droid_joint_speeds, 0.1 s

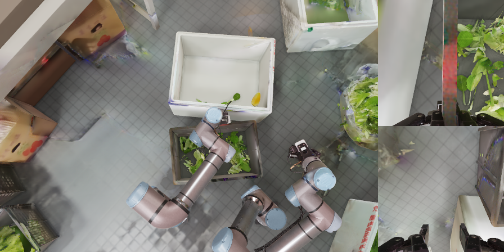R joints 44 -127 110 -94 -71 -41, 371 -346 432, 48 -2 -88, 2 100 -1, 48. L joints 53 -82 97 -104 -91 -132, 505 65 236, -1 0 -100, -99 -11 1, 16. Camera 259 113 1722, 17 6 -98, 1 -100 -6

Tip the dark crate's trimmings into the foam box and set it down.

[0.00, 0.00, 0.00, 0.00, 0.00, 0.00, 0.46, -0.02, -0.16, -0.26, 0.37, 0.09, 0.07, 1.00]
